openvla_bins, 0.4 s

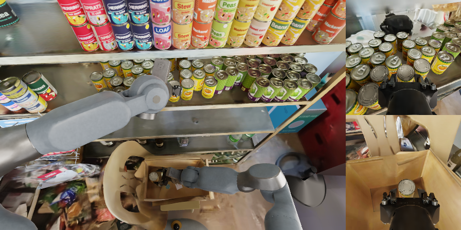R -105 375 1055, -65 25 72, 23 -83 50, 62. L 1 -113 712, 20 -21 96, 96 25 -15, 50. Camera 1193, 0 -51 -86

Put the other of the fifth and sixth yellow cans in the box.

145 94 64 128 128 128 157 128 128 127 128 128 128 96
